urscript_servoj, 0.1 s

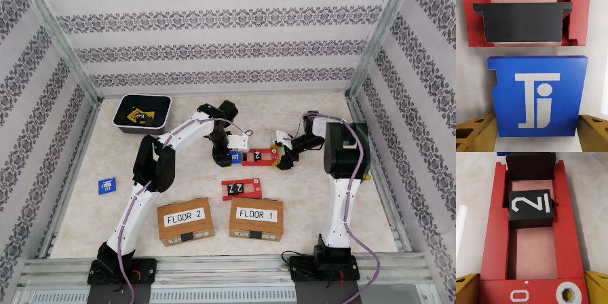R joints -2 128 84 -48 -50 -91, 400 -196 17, 2 76 -65, 100 -2 0, 70. L joints -36 144 128 -67 12 56, 399 -18 23, -2 -22 -98, -100 2 1, 56. Camera -167 -41 893, 56 2 -83, -1 -100 -3
servoj([-0.0432, 2.2322, 1.4702, -0.8365, -0.8747, -1.5934]) # right
rq_move(63) # right
servoj([-0.6280, 2.5107, 2.2292, -1.1694, 0.2041, 0.9687]) # left
rq_move(103) # left

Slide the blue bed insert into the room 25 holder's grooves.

servoj([-0.0432, 2.2323, 1.4702, -0.8380, -0.8748, -1.5952]) # right
rq_move(87) # right
servoj([-0.6160, 2.4925, 2.2172, -1.1791, 0.2059, 0.9812]) # left
rq_move(122) # left
